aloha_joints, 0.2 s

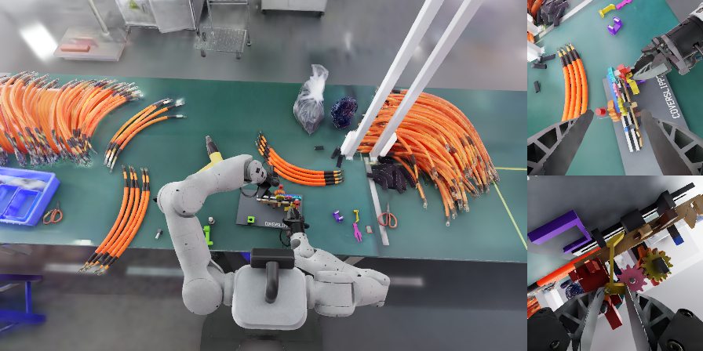R joints -78 -41 21 -108 -118 37 43, 438 -123 90, 97 10 -21, 2 86 50, 25. L joints -38 -72 53 -92 -70 1 -34, 464 -28 256, 13 -48 -87, -90 31 -31, 59. Camera -104 26 1395, 48 0 -88, 3 -100 1
[-0.665, -1.250, 0.919, -1.613, -1.229, 0.011, -0.598, 0.71, -1.360, -0.724, 0.370, -1.885, -2.058, 0.654, 0.746, 0.30]

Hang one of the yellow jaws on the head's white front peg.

[-0.665, -1.250, 0.919, -1.613, -1.229, 0.011, -0.598, 0.72, -1.360, -0.724, 0.371, -1.885, -2.058, 0.653, 0.746, 0.57]
